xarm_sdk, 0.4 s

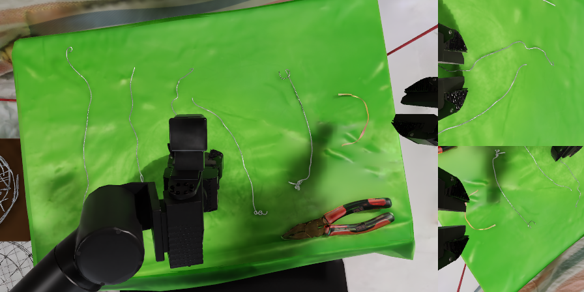R 406 -305 143, 23 38 -89, 86 -51 1, 19. L 383 27 24, 38 -6 -92, -13 -99 1, 18. Camera 354 -13 773, 6 0 -100, -14 -99 -1
right.set_servo_cartesian([406.4, -305.3, 143.1, 179.4, -26.6, 59.8])
right.set_gripper_position(198)
left.set_servo_cartesian([383.4, 27.2, 23.7, 179.6, -22.6, -7.5])
left.set_gripper_position(184)

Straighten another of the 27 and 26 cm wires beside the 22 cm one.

right.set_servo_cartesian([406.3, -305.3, 143.1, 179.5, -26.6, 59.6])
right.set_gripper_position(210)
left.set_servo_cartesian([382.8, 25.9, 32.6, 179.7, -22.6, -7.5])
left.set_gripper_position(206)
